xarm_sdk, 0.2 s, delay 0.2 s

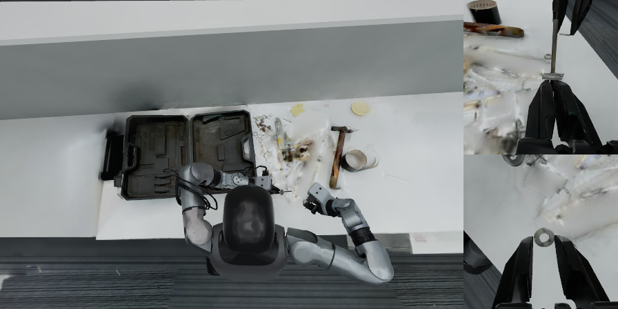R 141 -227 88, 23 48 -85, 73 -66 -18, 20. L 181 -119 81, -13 -93 -33, -99 14 1, 3. Camera -2 44 1022, 33 2 -94, 3 -100 -1
right.set_servo_cartesian([140.7, -227.2, 88.5, -167.9, -30.0, 41.6])
right.set_gripper_position(206)
left.set_servo_cartesian([181.0, -119.2, 81.4, 178.5, -70.8, -96.6])
left.set_gripper_position(32)

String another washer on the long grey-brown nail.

right.set_servo_cartesian([166.9, -179.8, 141.2, -159.0, -48.9, 43.7])
right.set_gripper_position(81)
left.set_gripper_position(0)
